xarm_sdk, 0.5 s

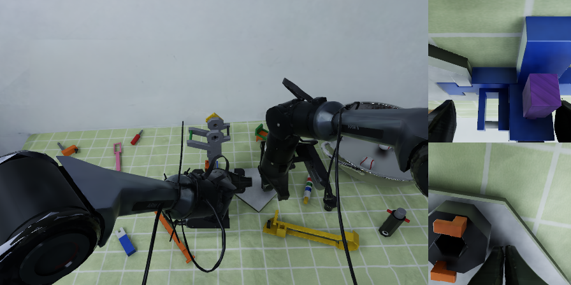R 382 -82 29, 8 9 -99, -98 -15 -9, 0. L 406 32 36, 72 -2 -70, 3 100 0, 66. Camera 13 14 547, 71 4 -70, 0 -100 -7
right.set_servo_cartesian([382.1, -81.8, 28.6, -174.7, 4.6, -81.1])
right.set_gripper_position(0)
left.set_servo_cartesian([406.0, 32.4, 35.9, -179.9, 45.9, 178.2])
left.set_gripper_position(555)

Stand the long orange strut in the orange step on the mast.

right.set_servo_cartesian([382.1, -81.9, 28.4, -174.8, 4.6, -81.1])
left.set_servo_cartesian([372.1, 32.9, 70.9, -178.6, 45.7, 179.5])
left.set_gripper_position(566)
